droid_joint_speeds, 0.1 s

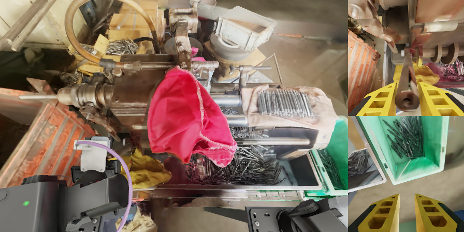R joints -59 130 95 -52 11 -47, 201 -699 -12, -13 -14 -98, -19 -97 16, 18. L joints -73 54 28 -51 -41 -66, 149 191 82, 67 3 -74, -1 -100 -5, 26. Camera 48 1 539, 48 1 -88, 1 -100 -1

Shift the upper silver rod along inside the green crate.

[0.04, 0.76, 0.67, 0.25, 0.11, -0.36, 0.83, 0.00, 0.00, 0.00, 0.00, 0.00, 0.00, 1.00]
